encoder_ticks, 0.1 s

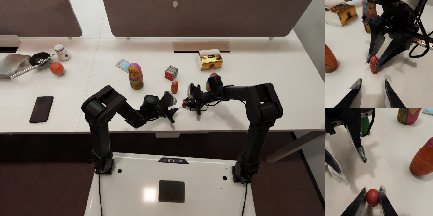R joints 17 111 60 -10 -53 -57, 344 -55 41, 3 84 -53, 100 -4 0, 17. L joints -38 103 31 51 16 8, 310 -6 54, 52 -77 -36, -83 -56 1, 34. Camera -187 45 866, 51 2 -86, 6 -100 1
2243,3311,2731,1939,1446,1402,17,1613,3225,2406,2633,2228,2144,34

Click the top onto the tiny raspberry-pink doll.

2243,3317,2725,1943,1453,1407,3,1613,3225,2406,2633,2228,2144,35
